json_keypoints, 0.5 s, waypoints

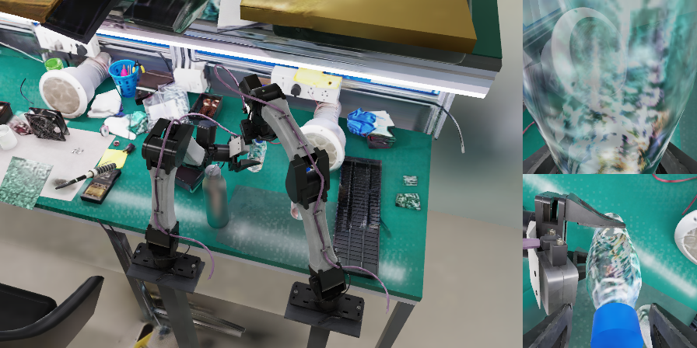R 360 57 243, 29 14 -95, 53 -85 3, 54. L 404 79 127, 41 -89 -22, -88 -31 -36, 55. Camera -610 -218 1260, 63 17 -76, 27 -96 0
{"right": {"points": [325.5, 39.9, 356.7, 340.7, 88.2, 241.8, 379.6, 25.3, 244.3]}, "left": {"points": [354.8, 185.3, 153.8, 370.7, 67.2, 113.5, 436.8, 90.8, 140.5]}}

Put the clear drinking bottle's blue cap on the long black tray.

{"right": {"points": [322.2, 33.4, 365.4, 339.9, 84.2, 252.0, 378.6, 21.0, 253.9]}, "left": {"points": [354.8, 185.7, 153.4, 388.3, 74.1, 119.9, 419.0, 85.0, 132.2]}}
